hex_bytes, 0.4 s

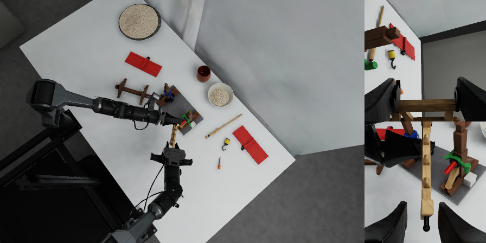R -44 953 148, -5 56 83, 96 26 -12, 32. L -26 933 249, 96 27 -13, 22 -93 -29, 61. Camera 1132, 0 97 26, 100 0 0

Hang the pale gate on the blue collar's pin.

804803803800800800ADD800800800800800800CB7
